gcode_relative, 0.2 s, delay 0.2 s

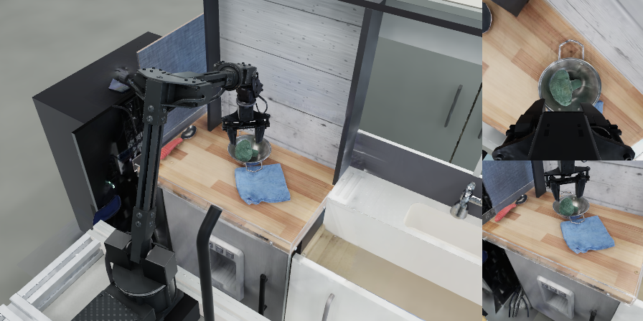R 376 63 73, 1 1 -100, 66 -75 0, 43. Camera -265 -367 708, 61 42 -67, 57 -82 0

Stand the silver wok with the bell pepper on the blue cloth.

G91 G1 X-5.4 Y-6.8 Z-12.5 A0.0 B-0.3 C-0.2 S43.8
